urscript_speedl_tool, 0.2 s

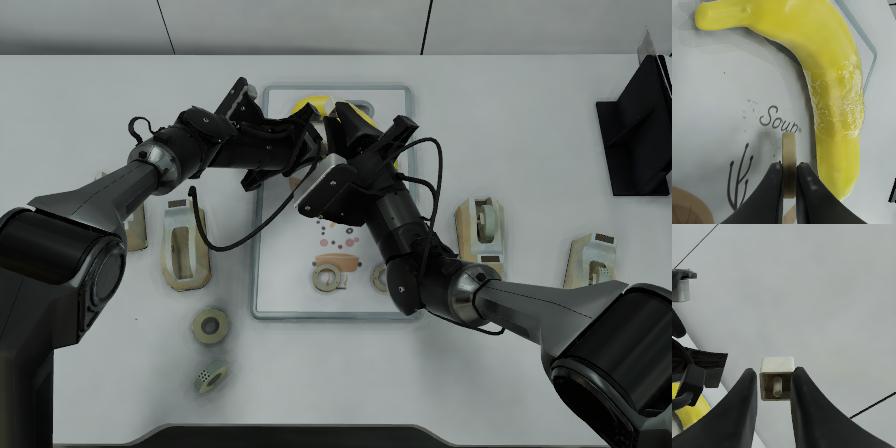R 5 671 436, -38 6 92, 57 -77 28, 17. L -29 819 480, 62 70 36, 61 -72 34, 6. Camera 875, 0 91 41, 100 0 0

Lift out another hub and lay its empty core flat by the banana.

speedl(in_tool([0.000, 0.000, 0.000, 0.00, 0.00, 0.00]), a=5) # right
rq_move(255) # right
speedl(in_tool([0.000, -0.004, 0.001, 0.00, 0.00, 0.00]), a=5) # left
rq_move(255) # left
